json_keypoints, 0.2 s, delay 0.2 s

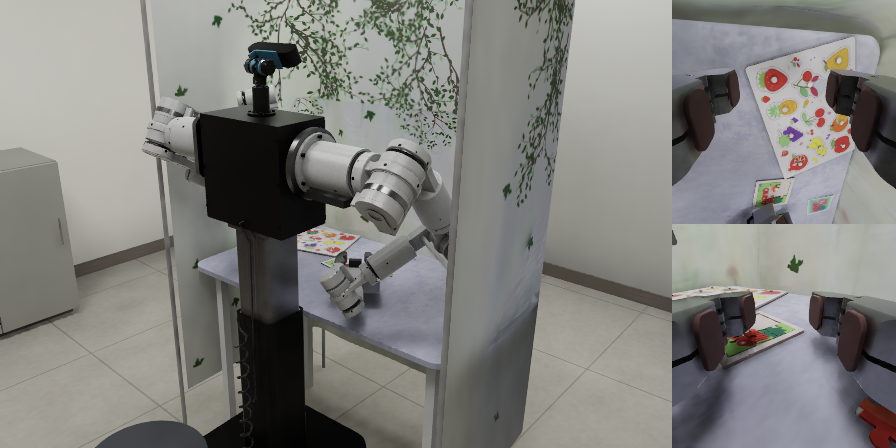R 459 51 39, 80 60 -8, 59 -80 -4, 68. L 442 434 117, 26 0 -97, 96 -3 26, 102. Camera -1083 -1141 869, 72 60 -34, 64 -77 0
{"right": {"points": [362.9, -20.9, 48.7, 432.4, 86.1, 40.6, 485.0, 15.1, 36.9]}, "left": {"points": [411.1, 434.2, 233.2, 501.3, 432.1, 133.3, 383.6, 435.2, 101.4]}}

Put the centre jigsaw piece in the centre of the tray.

{"right": {"points": [339.6, -81.9, 41.3, 388.4, 36.3, 36.4, 453.3, -24.0, 31.7]}, "left": {"points": [411.0, 434.2, 233.0, 501.2, 432.1, 133.1, 383.5, 435.1, 101.2]}}
